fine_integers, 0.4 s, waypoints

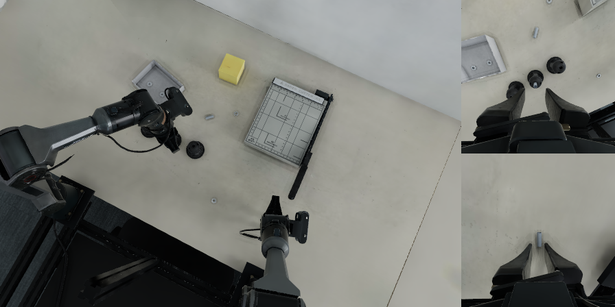R 182 -263 13, 4 -7 -100, -95 -30 -2, 21. L 287 114 116, 5 -4 -100, -54 -84 0, 36. Camera 130 -156 1101, 17 8 -98, 43 -90 0
18198,-26328,1284,25013,-18415,1214,2051,28651,11351,11587,29928,-8833,946,3591

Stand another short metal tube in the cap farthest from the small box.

18092,-26441,982,24993,-18292,1211,2196,28678,11324,12034,29899,-8790,1218,3620
